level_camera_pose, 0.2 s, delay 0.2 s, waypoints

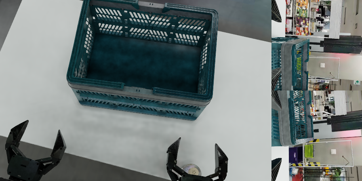R 170 870 178, 14 10 98, 99 7 -15, 94. L -252 882 225, 29 -2 96, 95 -5 -29, 94. Camera 1153, 0 94 33, 100 0 0
R543717295514510598599507485094 L437721306529498596595495471094

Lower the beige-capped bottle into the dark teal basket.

R543725290507535593600502492094
